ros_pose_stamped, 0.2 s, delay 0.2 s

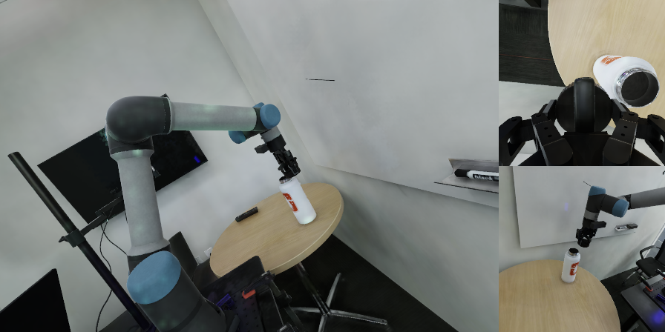R 605 -182 264, 0 -1 -100, 75 66 -1, 65. Camera -299 -545 546, 85 49 -18, 35 -79 -50
pose: {position: {x: 0.6055, y: -0.1823, z: 0.2644}, orientation: {x: 0.412, y: 0.911, z: -0.004, w: 0.002}}
gripper: {position: 0.0651}

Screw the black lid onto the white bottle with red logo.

pose: {position: {x: 0.6583, y: -0.1177, z: 0.2566}, orientation: {x: 0.289, y: 0.957, z: -0.002, w: 0.001}}
gripper: {position: 0.0252}
